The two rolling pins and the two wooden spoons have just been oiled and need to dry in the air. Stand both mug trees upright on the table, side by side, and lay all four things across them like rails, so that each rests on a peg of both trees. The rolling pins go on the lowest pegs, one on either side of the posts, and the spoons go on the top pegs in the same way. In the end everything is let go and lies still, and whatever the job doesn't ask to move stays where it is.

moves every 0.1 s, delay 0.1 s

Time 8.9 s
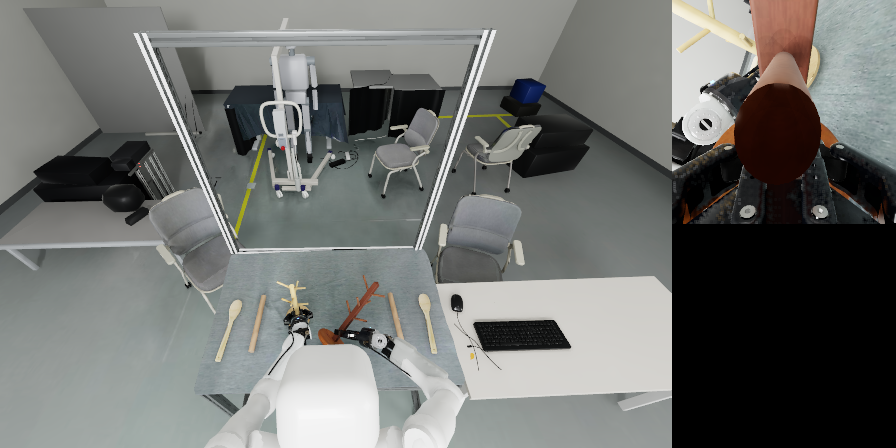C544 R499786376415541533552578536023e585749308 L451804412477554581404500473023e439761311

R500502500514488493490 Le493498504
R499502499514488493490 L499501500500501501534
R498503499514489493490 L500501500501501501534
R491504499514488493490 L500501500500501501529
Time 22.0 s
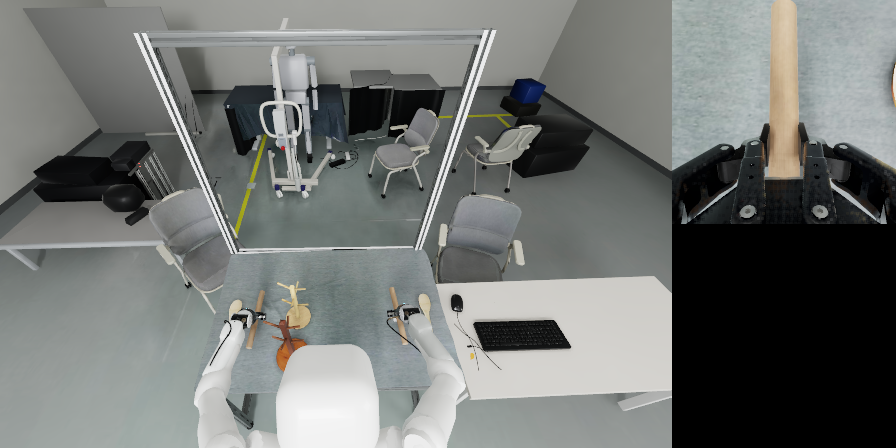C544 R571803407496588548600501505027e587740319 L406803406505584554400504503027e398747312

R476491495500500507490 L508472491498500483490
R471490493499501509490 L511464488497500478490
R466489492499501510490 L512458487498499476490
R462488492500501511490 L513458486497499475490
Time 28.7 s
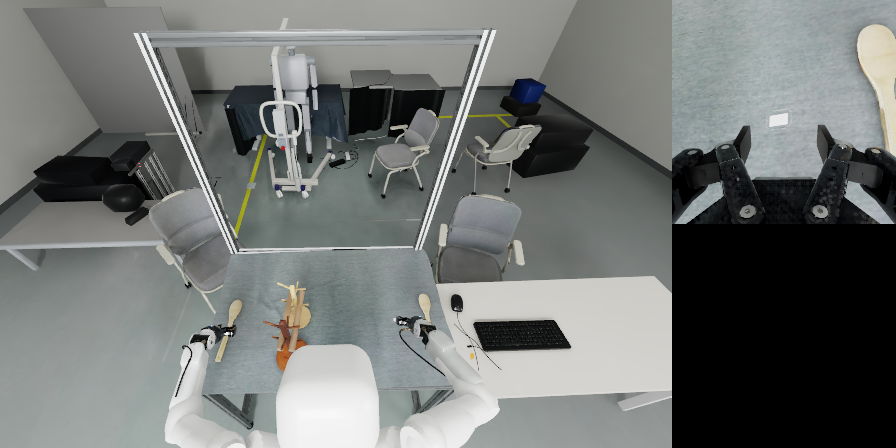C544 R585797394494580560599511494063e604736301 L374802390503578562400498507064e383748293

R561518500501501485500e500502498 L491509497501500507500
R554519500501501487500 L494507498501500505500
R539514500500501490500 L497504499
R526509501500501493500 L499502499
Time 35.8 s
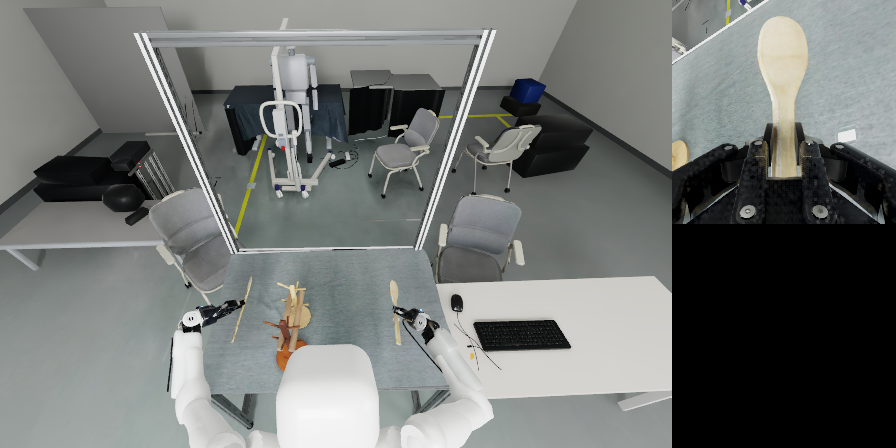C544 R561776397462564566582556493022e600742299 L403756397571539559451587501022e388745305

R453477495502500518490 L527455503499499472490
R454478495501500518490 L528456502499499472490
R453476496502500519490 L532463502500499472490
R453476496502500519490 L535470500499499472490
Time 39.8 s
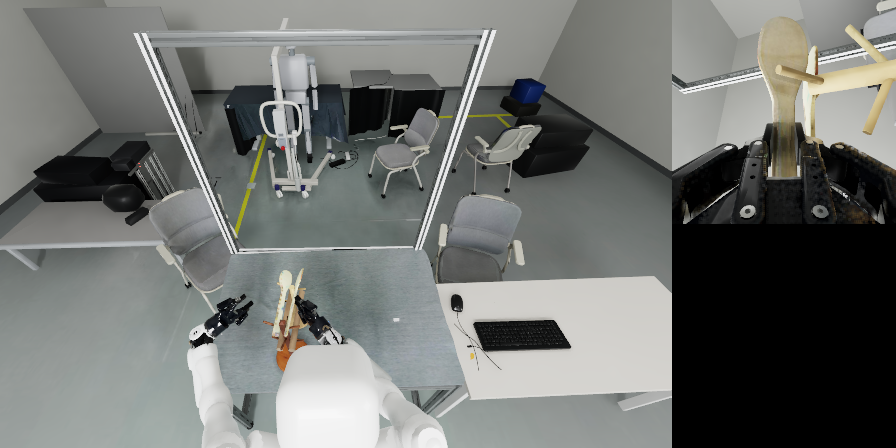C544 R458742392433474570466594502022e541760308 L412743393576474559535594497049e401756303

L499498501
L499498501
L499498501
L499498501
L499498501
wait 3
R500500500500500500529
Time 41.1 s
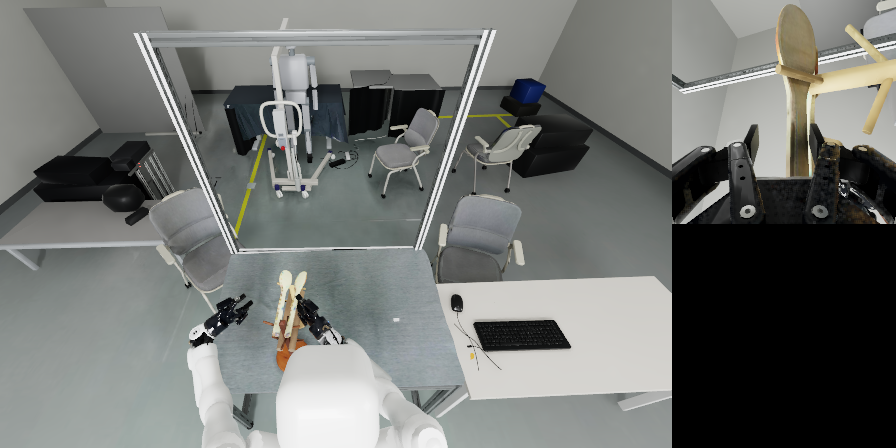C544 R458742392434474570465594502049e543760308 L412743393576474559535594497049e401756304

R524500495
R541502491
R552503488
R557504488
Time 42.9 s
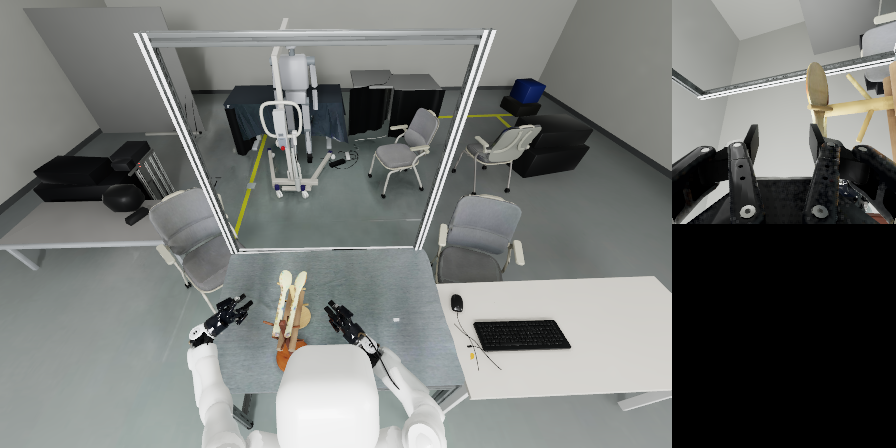C544 R490742385433474570466594502049e570761299 L412743393576474559535594497049e401756304

hold
hold
hold
hold
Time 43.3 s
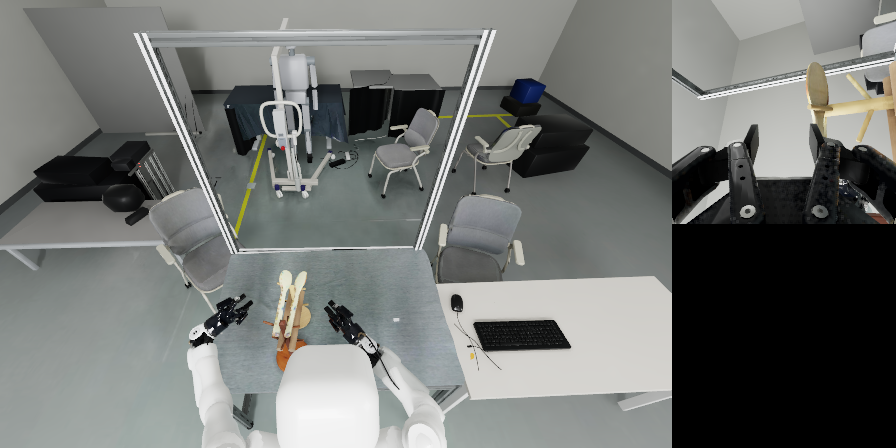C544 R490742385433474570466594502049e570761298 L412743393576474559535594497049e401756304

done
